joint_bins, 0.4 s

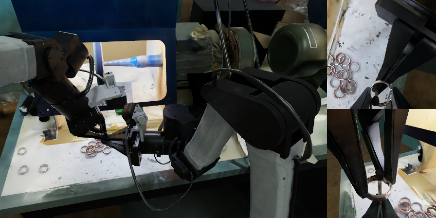R joints 27 112 31 73 -49 -1, 299 44 112, 24 97 -10, 96 -25 -9, 2. L joints -23 95 76 -57 22 44, 300 55 144, 6 -43 -90, -94 -33 9, 22. Camera -78 -2 564, 72 -17 -68, -16 -98 7

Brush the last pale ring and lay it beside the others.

113 128 127 129 97 127 0 128 128 128 128 128 128 0
